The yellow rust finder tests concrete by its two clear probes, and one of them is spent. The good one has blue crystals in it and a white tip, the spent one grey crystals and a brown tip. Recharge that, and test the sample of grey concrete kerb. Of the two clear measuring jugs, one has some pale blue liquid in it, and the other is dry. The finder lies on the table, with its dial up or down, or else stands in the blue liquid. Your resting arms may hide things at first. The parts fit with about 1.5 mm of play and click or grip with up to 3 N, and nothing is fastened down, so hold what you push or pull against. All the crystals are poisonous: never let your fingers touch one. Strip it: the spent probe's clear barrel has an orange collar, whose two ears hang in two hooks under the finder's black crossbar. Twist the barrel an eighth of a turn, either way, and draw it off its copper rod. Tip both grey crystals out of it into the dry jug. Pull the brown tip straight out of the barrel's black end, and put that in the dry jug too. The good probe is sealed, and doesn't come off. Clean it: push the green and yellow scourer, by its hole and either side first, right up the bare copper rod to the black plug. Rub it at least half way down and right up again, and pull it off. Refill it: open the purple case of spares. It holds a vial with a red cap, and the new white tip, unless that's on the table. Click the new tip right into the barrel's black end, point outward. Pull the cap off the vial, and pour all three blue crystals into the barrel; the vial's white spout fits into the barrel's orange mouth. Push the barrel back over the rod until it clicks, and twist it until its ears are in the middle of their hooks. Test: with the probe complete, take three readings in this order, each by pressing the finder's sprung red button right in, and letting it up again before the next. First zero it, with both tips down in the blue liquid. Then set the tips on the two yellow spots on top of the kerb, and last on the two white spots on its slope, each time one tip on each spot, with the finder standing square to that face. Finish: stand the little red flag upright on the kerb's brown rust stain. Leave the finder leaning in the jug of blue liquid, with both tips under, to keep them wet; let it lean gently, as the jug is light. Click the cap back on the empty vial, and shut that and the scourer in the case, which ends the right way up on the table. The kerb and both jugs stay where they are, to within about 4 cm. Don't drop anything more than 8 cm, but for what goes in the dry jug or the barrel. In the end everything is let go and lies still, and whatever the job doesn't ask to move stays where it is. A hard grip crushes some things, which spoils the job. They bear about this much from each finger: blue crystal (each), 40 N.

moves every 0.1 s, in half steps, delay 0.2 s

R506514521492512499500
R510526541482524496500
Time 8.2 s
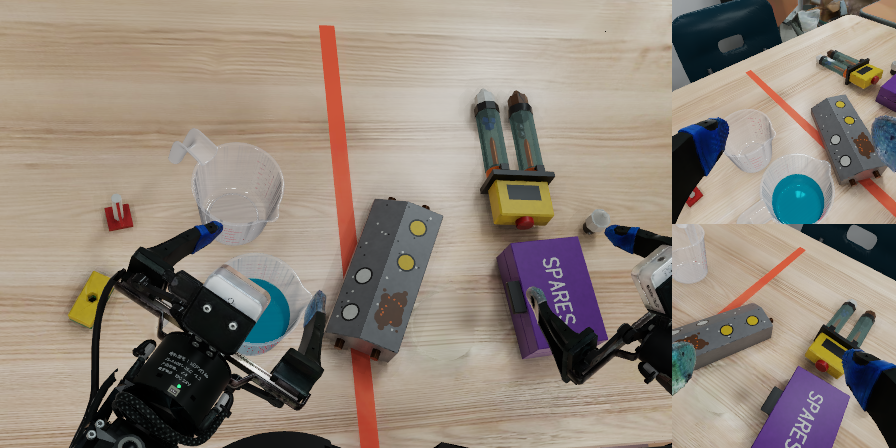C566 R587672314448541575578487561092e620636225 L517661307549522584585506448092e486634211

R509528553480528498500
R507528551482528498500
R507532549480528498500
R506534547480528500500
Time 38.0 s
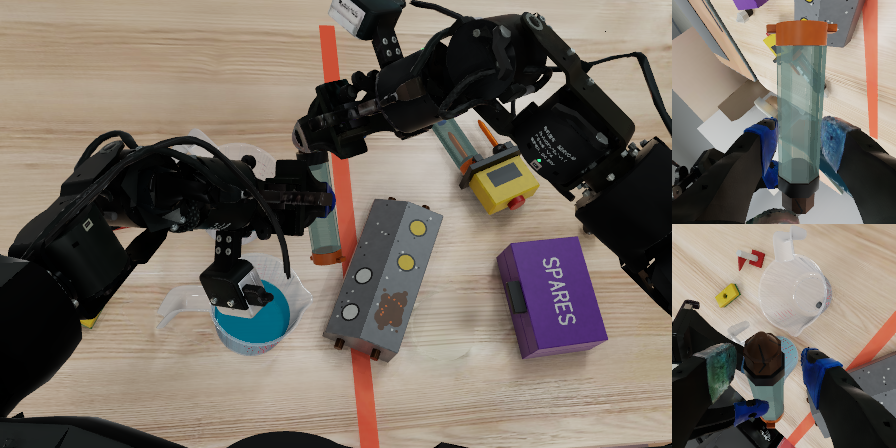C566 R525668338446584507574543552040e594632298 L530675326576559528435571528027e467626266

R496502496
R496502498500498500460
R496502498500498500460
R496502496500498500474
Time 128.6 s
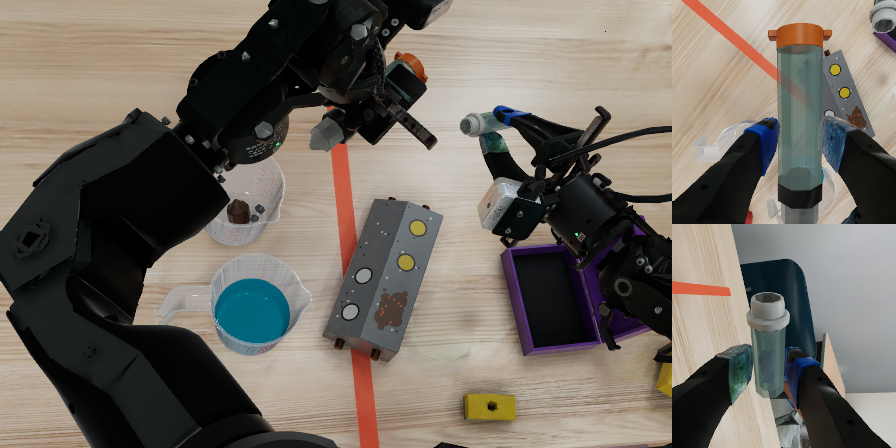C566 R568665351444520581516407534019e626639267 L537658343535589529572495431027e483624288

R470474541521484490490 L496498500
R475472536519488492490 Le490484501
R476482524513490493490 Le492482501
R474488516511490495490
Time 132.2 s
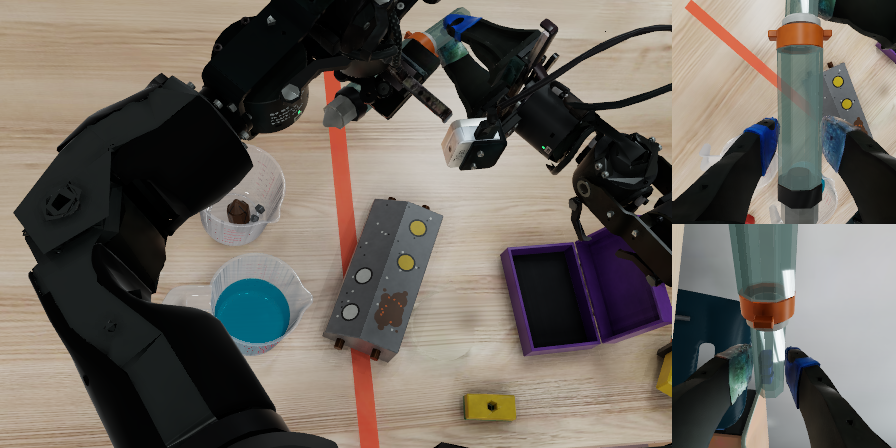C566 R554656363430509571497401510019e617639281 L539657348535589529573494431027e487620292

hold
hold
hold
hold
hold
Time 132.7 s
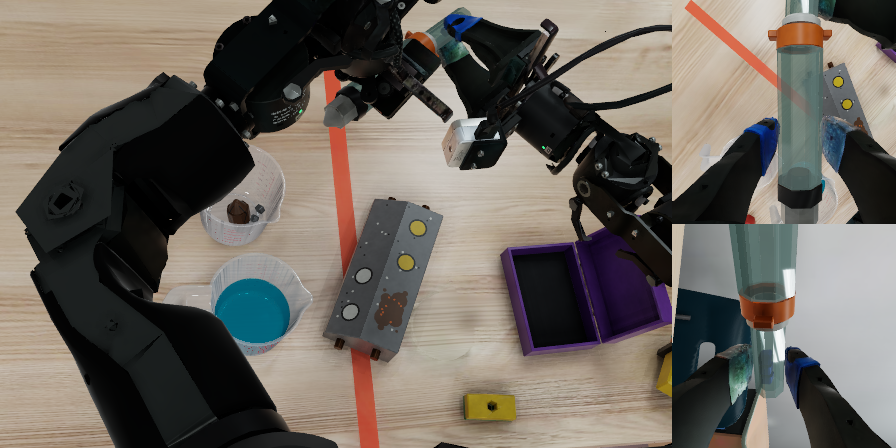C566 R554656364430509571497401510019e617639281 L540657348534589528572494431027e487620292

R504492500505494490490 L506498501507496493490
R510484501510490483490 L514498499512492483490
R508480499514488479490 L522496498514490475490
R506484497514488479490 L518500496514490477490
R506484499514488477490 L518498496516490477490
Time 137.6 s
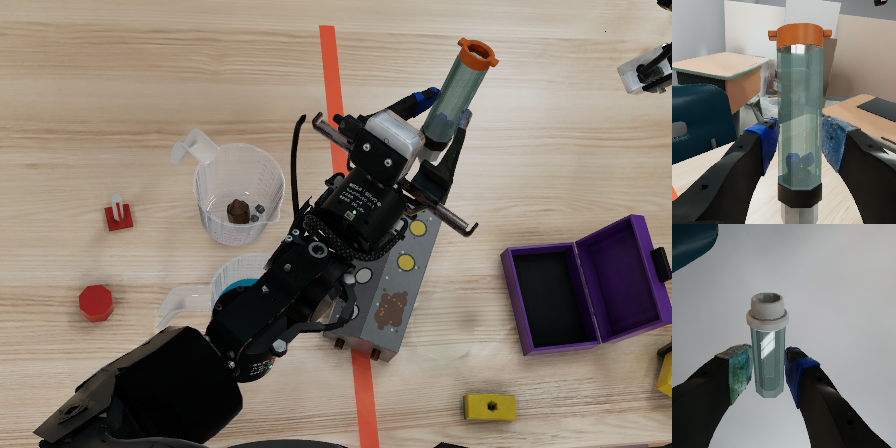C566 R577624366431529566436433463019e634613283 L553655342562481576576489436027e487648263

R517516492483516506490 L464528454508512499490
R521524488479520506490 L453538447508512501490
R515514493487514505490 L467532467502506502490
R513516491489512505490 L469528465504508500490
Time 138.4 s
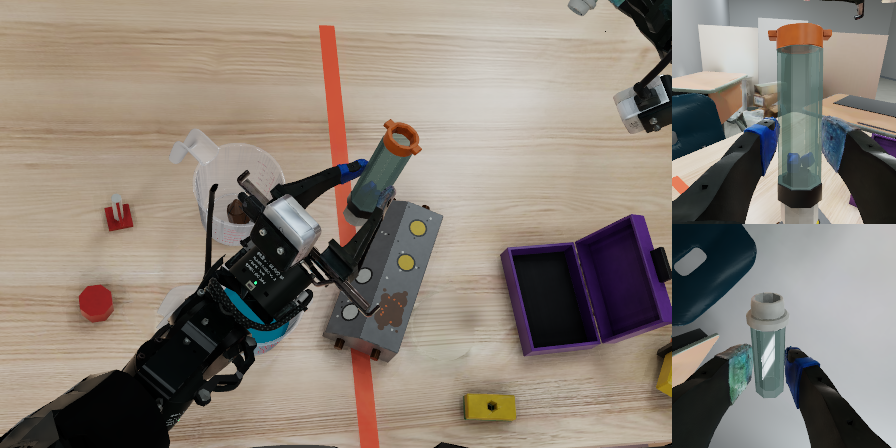C566 R581632361441539571437423490019e637613277 L539664327570471565567496426027e480645257

R516530481486518505490 L462526454508512499490
R514540475480518504490 L451538449508512501490
R509524485488512503490 L467530467504508502490
R510532479486516503490 L487518489
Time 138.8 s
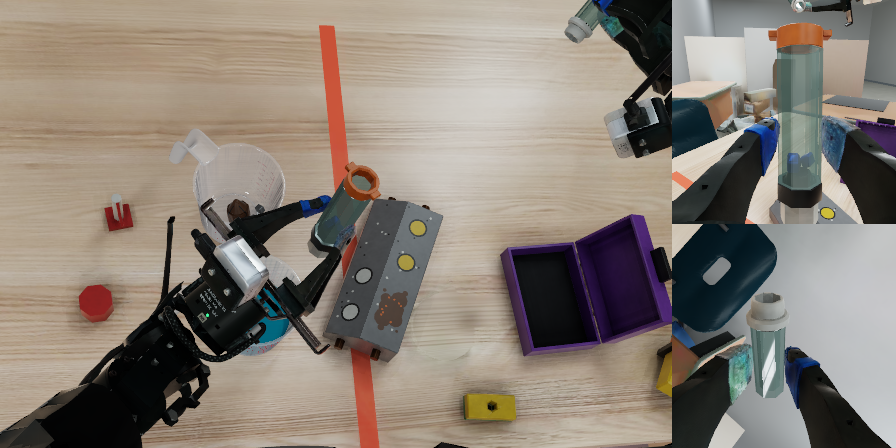C566 R582637357446544572439421503019e639613274 L531668319575467558561500421027e479645256

R515550469478524504490 L498502496e505504490
R511544471480516502490 L500500496e505506490
R507544471482516502490
R511554465478522502490
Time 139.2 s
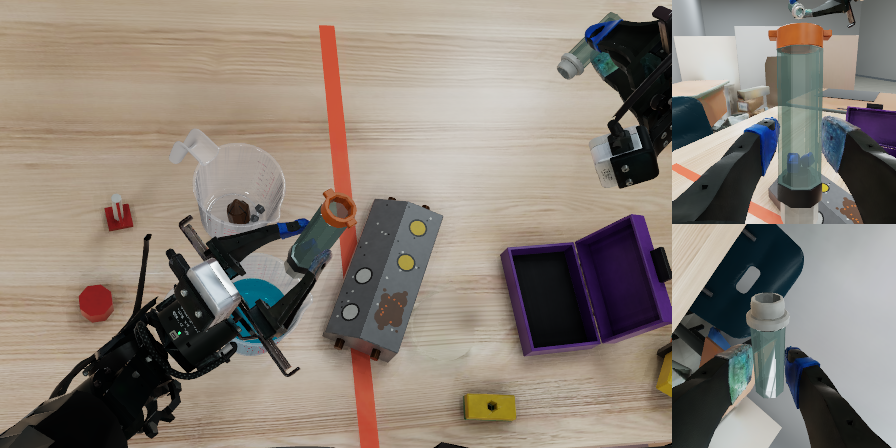C566 R583644352452551572442420518019e640613271 L529671317576469557560501420027e479645255

R507552467480518502490
R507550467482516500490
R506558460478520500490
R504558460478518500490
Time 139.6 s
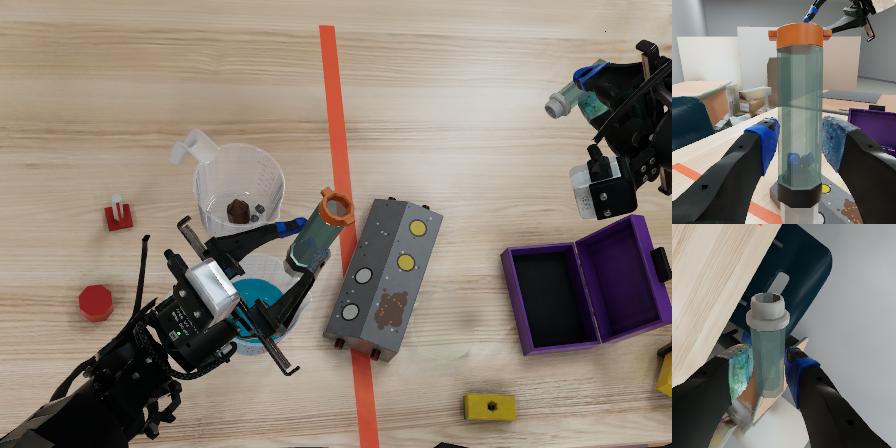C566 R584652347460557572449421534019e640614269 L529671317576469557560501420027e479645255

R502556462480516500490
R502560460478518500490
R498558460478516500490
R498558460478516500490
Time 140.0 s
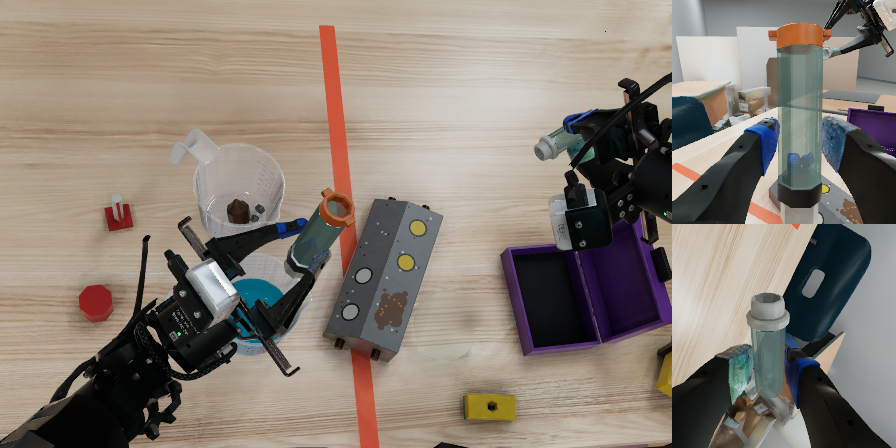C566 R585665338470568567456428554019e640616269 L529671317576469557560501420027e479645254

R496562459476516500490
R496558459478514498490
R496558461478516498490
R496562457474518498490e487522511
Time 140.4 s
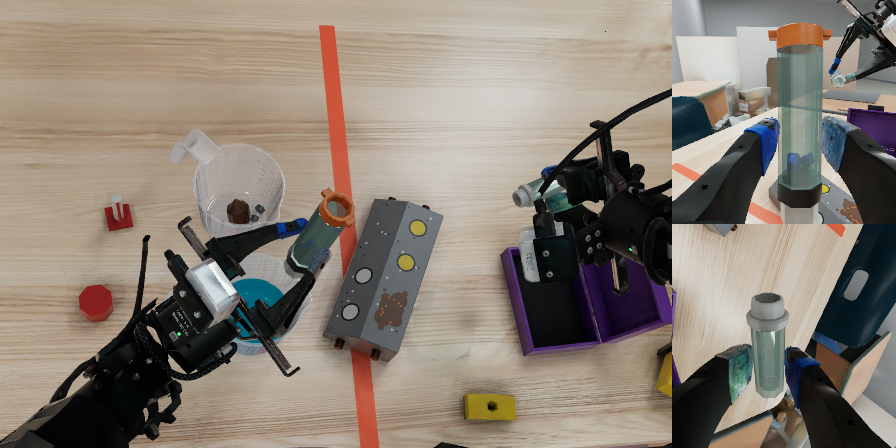C566 R583676330476577559464436568019e638621269 L529671317576469557560501420027e479645254

R494558459476514498490e487520511
R495554465480514498490 Le505506490
R493556467478516498490 Le505506490
R493556463476514498490
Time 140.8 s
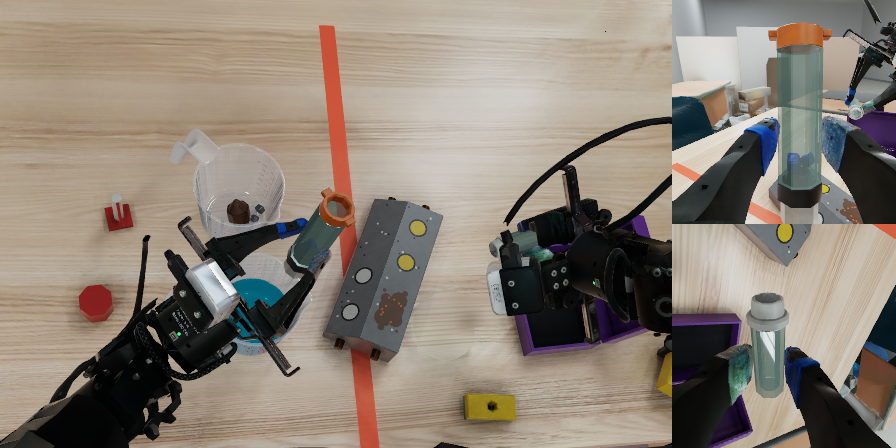C566 R581687323482585549472448581019e635626271 L529671317576469556560501420027e480645254

R491556465476514498490
R490560461472516497490
R491552465476512498490
R491552467476510498490
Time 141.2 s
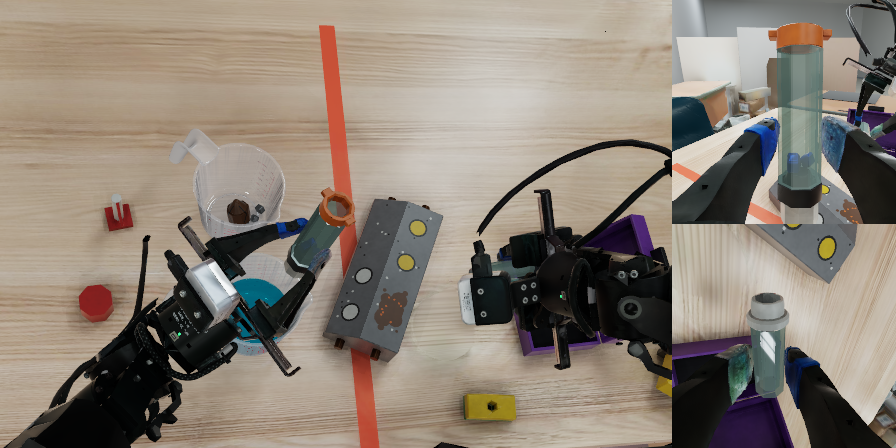C566 R578696316486592537480461590019e631631272 L529671317576468557560501420027e480646253

R487558465472514497490
R487548467476510498490
R490540473478508498490
R492538477478508498490
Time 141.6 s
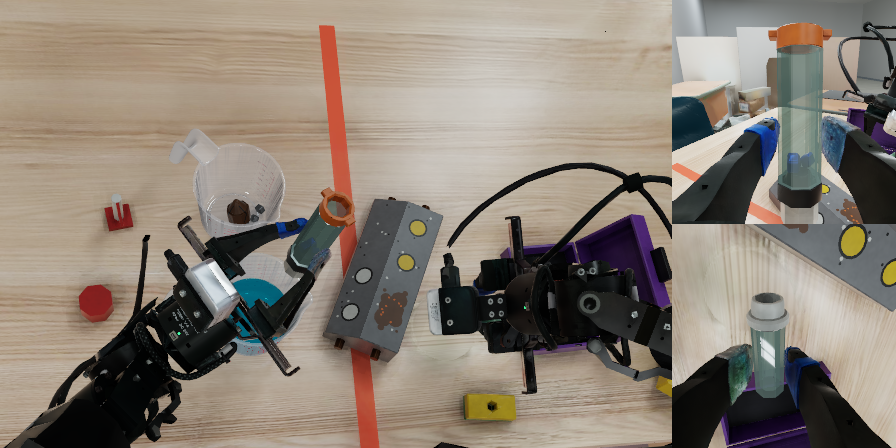C566 R575705310488597523488476596019e626637273 L529671317576469557560501420027e480646253

R490534479480506498490
R494526483484506499490
R499520488490504497490
R503518494
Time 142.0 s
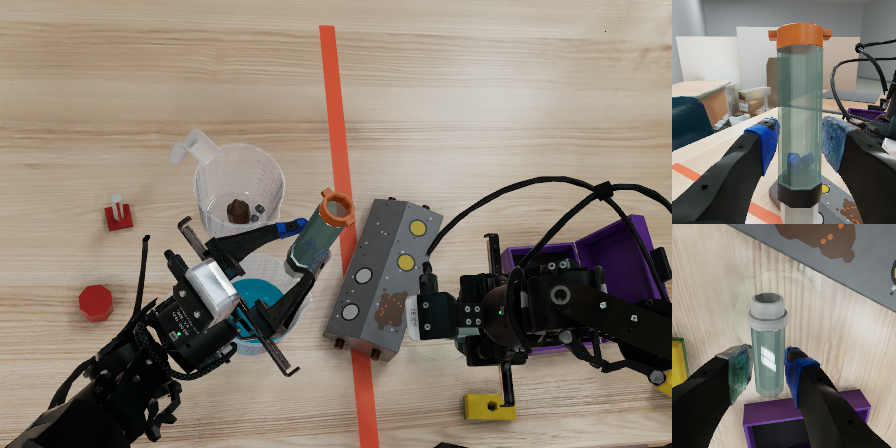C566 R572711306489599511493488599019e622640274 L529671317576469557560501420027e480646253

R504518496
R505520494
R503520494
R503520494
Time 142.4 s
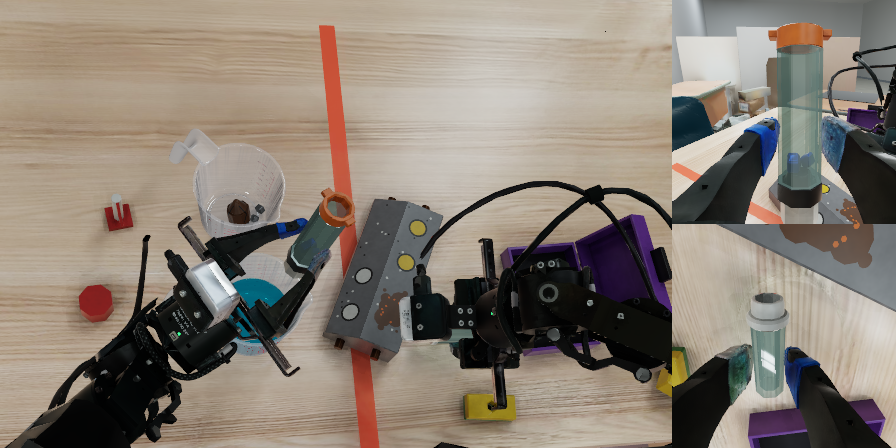C566 R573715306490599510494489599019e620641274 L529671317576469557560501420027e480646253

R502518496
R503512494
R503506494
R500504496
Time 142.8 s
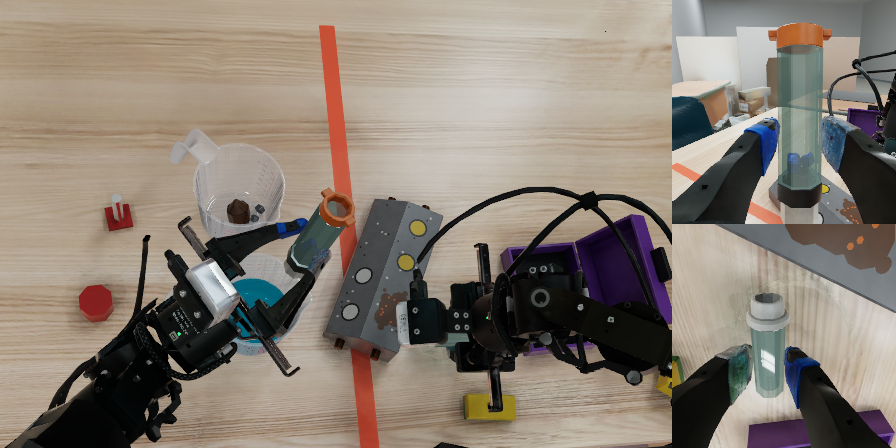C566 R573717306490599510494490599019e619642274 L529671317576469557560501420027e480646253

R500504496
R502504496
R502502496
hold
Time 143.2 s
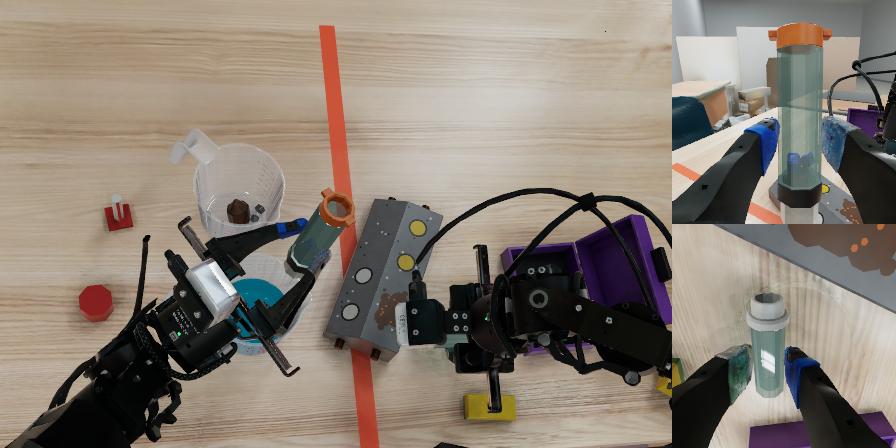C566 R573717306490599510494490599019e619642274 L529671317576469557560501420027e480646253

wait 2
R502500500500500500514
R500500500500500500512
R500500500500500500510
hold
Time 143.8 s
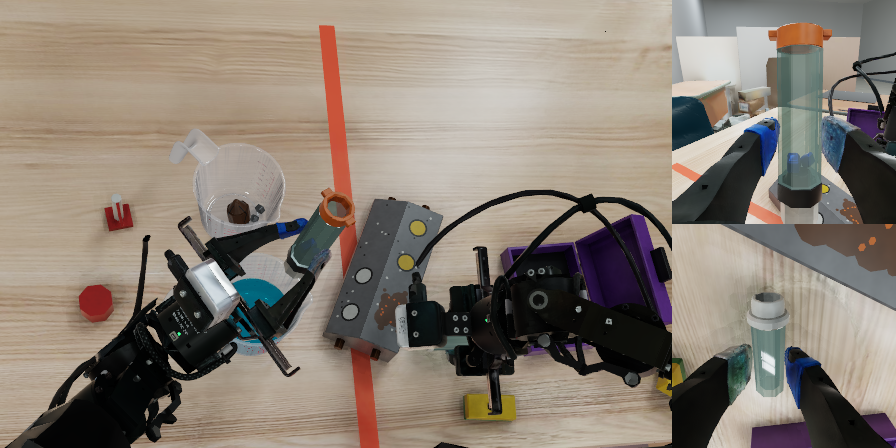C566 R573717305490599509494490599029e619642274 L529671317576469557560501420027e480646253

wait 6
R515462489502496496500
R528424479507490491500
R547420470513482485500
R556430465516476481500
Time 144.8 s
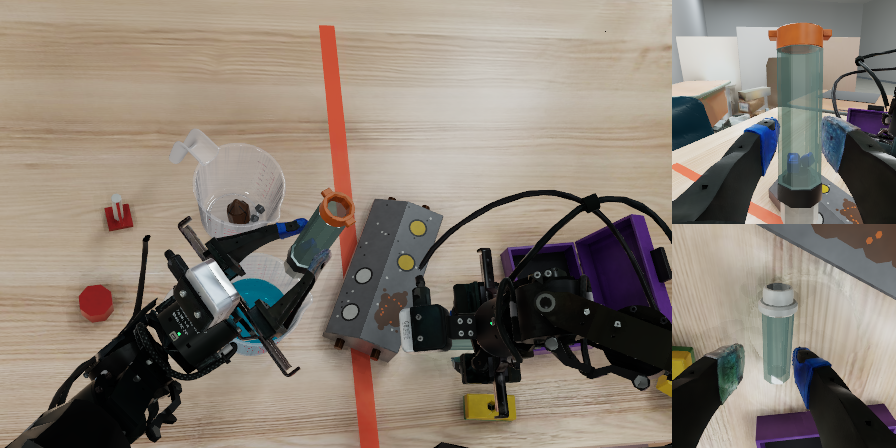C566 R576711303494599511490489599030e623639272 L529671317576469557560501420027e480646253

R564448464514478479540
R557460467512478483540
R549470472509482487540
R553476475509482487526
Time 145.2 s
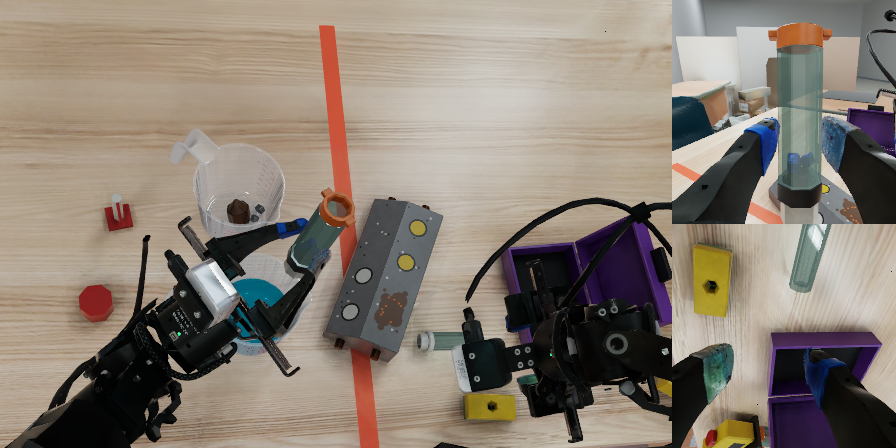C566 R588700297505598521473481594063e633630268 L529671317576469557560501420027e480646253

R559478475509480485514
R555482475505482486500
R554486479505480488500e523454468
R562488480507478487500e521448468
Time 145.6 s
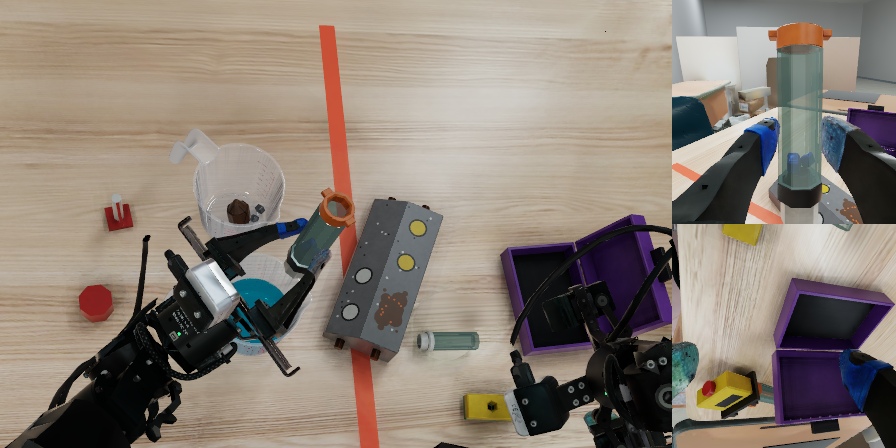C566 R601695293512595530456478587089e640619262 L529671317576469557560501420027e480646253

R560490484507482487500
R557496487505482486500
R564502486503478486500
R560504485501482486500
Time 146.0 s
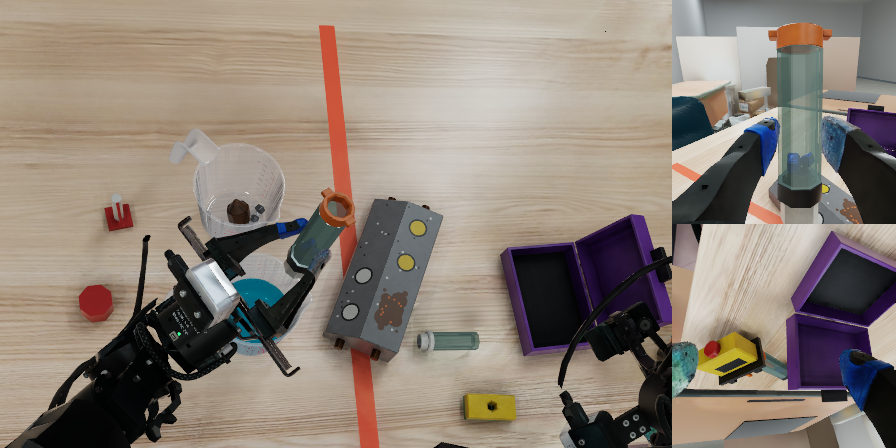C566 R613693290516592537441479578089e643610259 L529671317576469557560501420027e480646253

R563508492501482484500
R567512496501476484500
R559510495501482486500
R550514501499484486500
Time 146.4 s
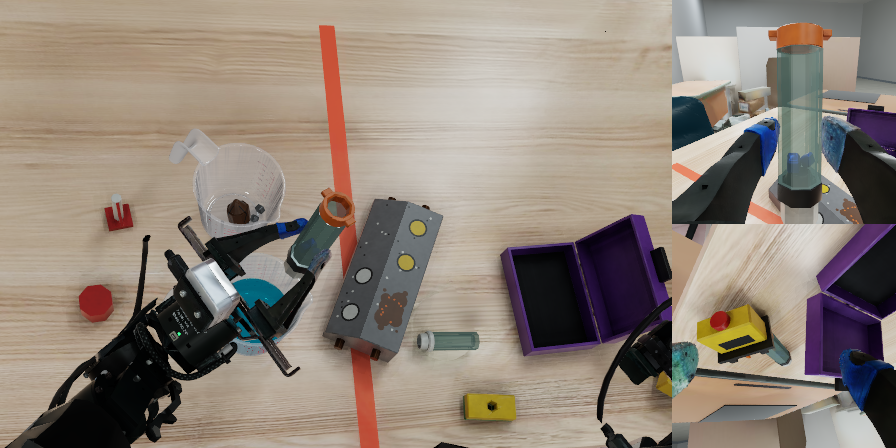C566 R624695289519589541429484568089e644605258 L529671317576469557560501420027e480646253

R544518504499482486500
R546518504499484486500
R528514501499490492500
R518514506499492494500
